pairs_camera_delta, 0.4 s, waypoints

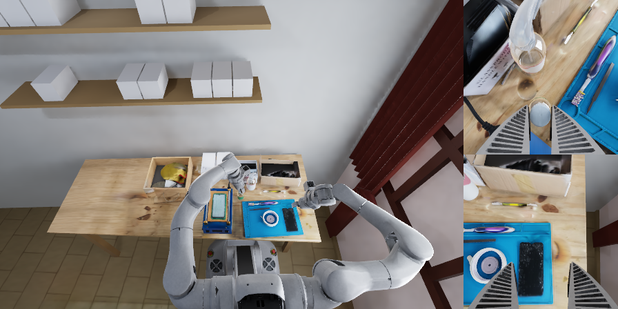R 392 288 1226, -1 36 93, 100 -5 3, 82. L 58 228 1387, 19 53 83, 59 61 -53, 32. Camera 1306, -1 -64 -76

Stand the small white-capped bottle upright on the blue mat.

R: position x=+3 y=-11 z=-8 rotation rx=+0.9 ry=+0.0 rz=-0.1 grip=+2 | L: rotation rx=+0.1 ry=+0.1 rz=+0.0 grip=-5
